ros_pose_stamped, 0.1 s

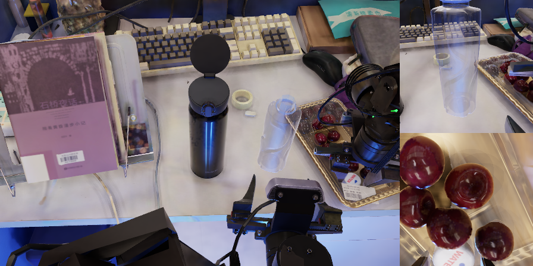R 288 -297 22, 1 -1 -100, -33 -95 0, 41. L 269 -146 77, 97 -22 -8, -22 -98 -3, 87. Camera -31 30 612, 62 -9 -78, -15 -99 0
right_pose: {position: {x: 0.2879, y: -0.2970, z: 0.0219}, orientation: {x: 0.986, y: -0.165, z: 0.005, w: 0.003}}
right_gripper: {position: 0.0413}
left_pose: {position: {x: 0.2685, y: -0.1463, z: 0.0774}, orientation: {x: 0.730, y: -0.090, z: 0.675, w: 0.066}}
left_gripper: {position: 0.0866}

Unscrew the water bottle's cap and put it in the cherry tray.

right_gripper: {position: 0.0419}
left_pose: {position: {x: 0.2686, y: -0.1463, z: 0.0771}, orientation: {x: 0.730, y: -0.090, z: 0.675, w: 0.066}}
left_gripper: {position: 0.0875}
